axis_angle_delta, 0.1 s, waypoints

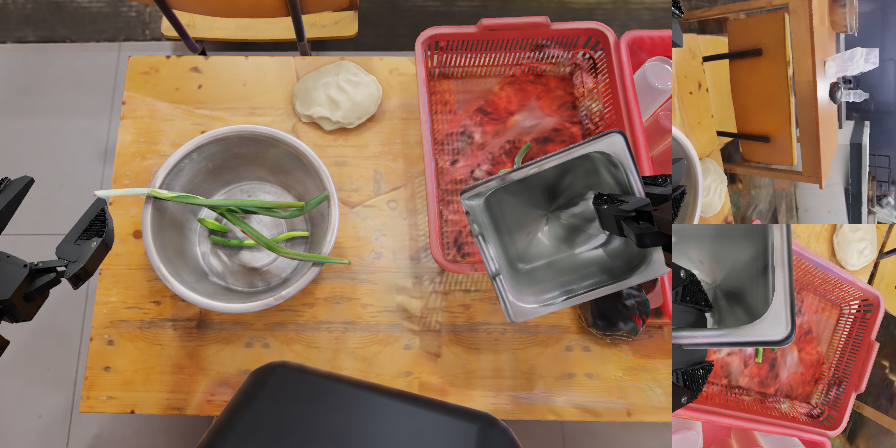R 355 -292 265, 51 11 -85, 37 -92 11, 12. L 371 323 262, 92 -28 -28, -29 -96 2, 82. Camera 142 6 852, 29 2 -96, 1 -100 -2

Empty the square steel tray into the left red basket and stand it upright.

right position: -4.2 0.2 -2.7; rotation: 0.45 0.87 -0.18 11.7; gripper: 0.0
